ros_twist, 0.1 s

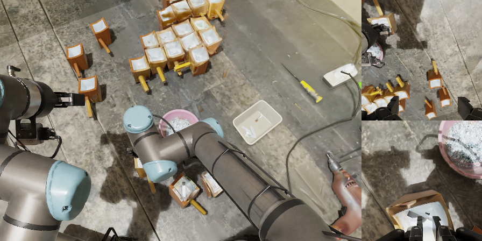R 341 95 111, 0 0 -100, -4 -100 0, 18. L 379 284 443, 50 0 -87, -1 100 0, 88. Camera 29 4 1024, 45 -3 -89, -2 -100 2

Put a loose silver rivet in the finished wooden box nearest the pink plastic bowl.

right_twist: {linear: {x: 0.002, y: 0.001, z: 0.078}, angular: {x: 0.00, y: 0.00, z: 0.00}}
right_gripper: {position: 0.018}
left_twist: {linear: {x: 0.000, y: 0.000, z: 0.000}, angular: {x: 0.00, y: 0.00, z: 0.00}}
left_gripper: {position: 0.088}
